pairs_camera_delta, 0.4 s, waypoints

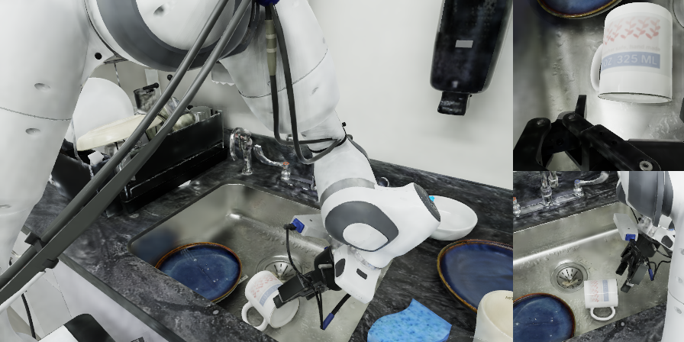R 72 265 716, -55 64 54, 74 8 67, 87. Camera 500, -4 -89 -45

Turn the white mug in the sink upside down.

position x=-28 y=+35 z=+45 rotation rx=+2.0 ry=+3.2 rz=+2.1 grip=+1
